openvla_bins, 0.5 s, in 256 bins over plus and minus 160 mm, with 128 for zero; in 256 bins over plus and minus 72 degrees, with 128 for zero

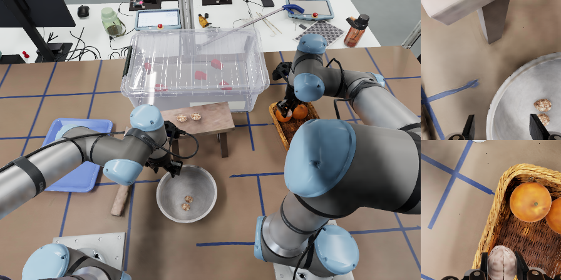R 297 -106 977, 1 52 85, 85 -45 27, 32. L -156 112 877, 0 52 85, 96 24 -15, 60. Camera 935, -1 -52 -85

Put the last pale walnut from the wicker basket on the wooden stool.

23 122 85 127 112 103 0 59 88 159 128 125 122 175
